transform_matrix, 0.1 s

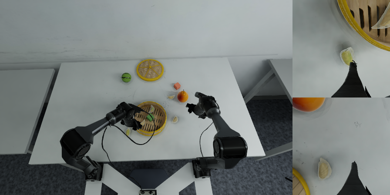R 285 -297 103, 19 -1 -98, -49 -87 -8, 54. L 218 86 98, 1 -4 -100, -47 -88 3, 53. Camera -130 -6 996, 52 0 -86, -2 -100 -2
right matrix: 0.855 -0.485 0.185 0.285 -0.492 -0.870 -0.009 -0.297 0.166 -0.084 -0.983 0.103; gripper: 0.054
left matrix: 0.881 -0.473 0.012 0.218 -0.472 -0.881 -0.039 0.086 0.029 0.029 -0.999 0.098; gripper: 0.053

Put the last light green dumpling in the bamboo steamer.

right matrix: 0.855 -0.485 0.186 0.286 -0.492 -0.871 -0.009 -0.297 0.166 -0.084 -0.983 0.103
left matrix: 0.934 -0.357 0.006 0.210 -0.357 -0.934 -0.019 0.110 0.013 0.016 -1.000 0.091; gripper: 0.054
